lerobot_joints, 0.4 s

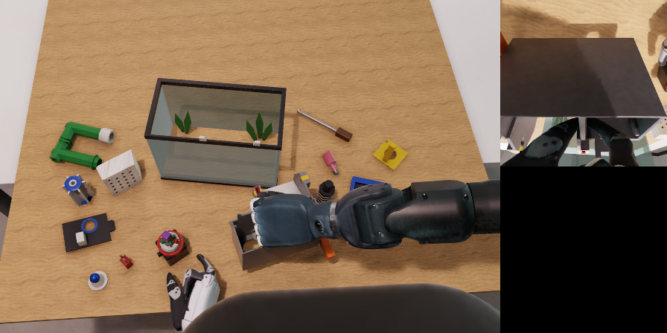R joints -81 -43 89 -24 -47 -6 16, 378 -9 144, 52 14 -84, -27 96 0, 6, tips 11 101 171, 12 131 180, -3 97 122, -22 100 124, -41 101 123. L joints -13 32 -71 -31 150 -3 -58, 337 144 43, 82 50 -28, 52 -86 0, 52, tips -10 88 177, -11 154 186, 4 98 123, 23 100 124, 41 103 123. Camera 109 34 886, 45 -2 -89, -5 -100 0
{"right_j1.pos": -80.9, "right_j2.pos": -43.4, "right_j3.pos": 88.8, "right_j4.pos": -23.8, "right_j5.pos": -47.4, "right_j6.pos": -6.2, "right_j7.pos": 15.8, "right_grip.pos": 6, "right_thumb_x.pos": 10.9, "right_thumb_y.pos": 101.0, "right_thumb_z.pos": 171.4, "right_index_x.pos": 11.5, "right_index_y.pos": 130.6, "right_index_z.pos": 179.9, "right_middle_x.pos": -3.1, "right_middle_y.pos": 97.0, "right_middle_z.pos": 122.2, "right_ring_x.pos": -22.5, "right_ring_y.pos": 99.6, "right_ring_z.pos": 124.1, "right_little_x.pos": -41.1, "right_little_y.pos": 101.2, "right_little_z.pos": 123.4, "left_j1.pos": -12.6, "left_j2.pos": 31.8, "left_j3.pos": -71.2, "left_j4.pos": -30.9, "left_j5.pos": 150.2, "left_j6.pos": -2.5, "left_j7.pos": -58.4, "left_grip.pos": 54, "left_thumb_x.pos": -9.9, "left_thumb_y.pos": 87.8, "left_thumb_z.pos": 176.5, "left_index_x.pos": -10.7, "left_index_y.pos": 154.0, "left_index_z.pos": 186.1, "left_middle_x.pos": 3.7, "left_middle_y.pos": 98.0, "left_middle_z.pos": 122.8, "left_ring_x.pos": 23.0, "left_ring_y.pos": 100.4, "left_ring_z.pos": 123.9, "left_little_x.pos": 41.5, "left_little_y.pos": 102.7, "left_little_z.pos": 123.1}

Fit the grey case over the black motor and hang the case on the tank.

{"right_j1.pos": -81.0, "right_j2.pos": -43.7, "right_j3.pos": 88.5, "right_j4.pos": -24.4, "right_j5.pos": -47.8, "right_j6.pos": -5.9, "right_j7.pos": 16.1, "right_grip.pos": 0, "right_thumb_x.pos": 10.9, "right_thumb_y.pos": 101.1, "right_thumb_z.pos": 171.4, "right_index_x.pos": 11.5, "right_index_y.pos": 130.3, "right_index_z.pos": 179.8, "right_middle_x.pos": -3.1, "right_middle_y.pos": 97.0, "right_middle_z.pos": 122.2, "right_ring_x.pos": -22.5, "right_ring_y.pos": 99.6, "right_ring_z.pos": 124.1, "right_little_x.pos": -41.1, "right_little_y.pos": 101.2, "right_little_z.pos": 123.4, "left_j1.pos": -12.6, "left_j2.pos": 31.8, "left_j3.pos": -71.2, "left_j4.pos": -30.9, "left_j5.pos": 150.2, "left_j6.pos": -2.5, "left_j7.pos": -58.4, "left_grip.pos": 59, "left_thumb_x.pos": -9.9, "left_thumb_y.pos": 88.4, "left_thumb_z.pos": 176.4, "left_index_x.pos": -10.7, "left_index_y.pos": 153.8, "left_index_z.pos": 186.1, "left_middle_x.pos": 3.7, "left_middle_y.pos": 98.0, "left_middle_z.pos": 122.8, "left_ring_x.pos": 23.0, "left_ring_y.pos": 100.4, "left_ring_z.pos": 123.9, "left_little_x.pos": 41.4, "left_little_y.pos": 102.8, "left_little_z.pos": 123.0}
